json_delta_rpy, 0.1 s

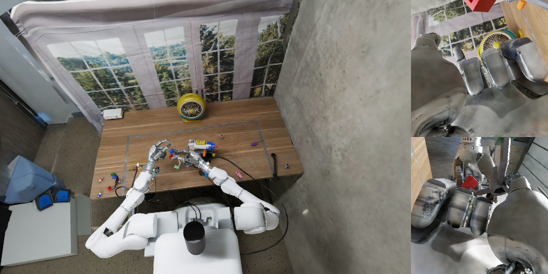R 430 100 273, -20 90 39, -86 -35 37, 24, tips -36 -149 237, -35 -184 238, -11 -149 138, 8 -150 135, 27 -154 126. L 515 151 290, 30 -93 23, 88 18 -43, 27, tips -53 149 232, -51 183 232, -27 152 133, -6 155 129, 17 164 122. Camera -182 -35 1406, 55 -3 -84, -7 -100 -1

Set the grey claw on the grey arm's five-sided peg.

{"right": {"position": {"x": 8.6, "y": -8.8, "z": 4.3}, "rotation": {"roll": 1.8, "pitch": 1.5, "yaw": -0.8}, "grip": 0.00}, "left": {"position": {"x": -7.5, "y": -1.3, "z": 2.4}, "rotation": {"roll": -0.6, "pitch": -2.3, "yaw": 1.1}, "grip": 0.31}}
